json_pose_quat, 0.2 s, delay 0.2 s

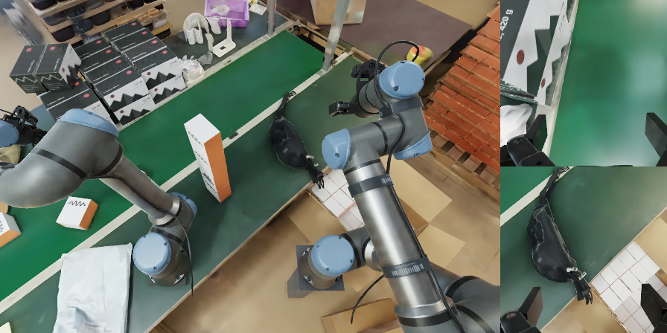R 379 -330 430, 47 2 -88, 2 -100 -1, 88. L 432 740 215, 42 -27 -87, -61 -79 -4, 88. Camera -190 -45 1094, 50 2 -87, 1 -100 -2
{"right": {"position": [0.379, -0.330, 0.430], "rotation": [0.009, -0.970, -0.006, -0.244], "gripper": 0.088}, "left": {"position": [0.432, 0.740, 0.215], "rotation": [0.064, 0.913, -0.316, 0.250], "gripper": 0.088}}

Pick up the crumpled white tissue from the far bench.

{"left": {"position": [0.454, 0.859, 0.155], "rotation": [0.077, 0.834, -0.462, 0.290]}}
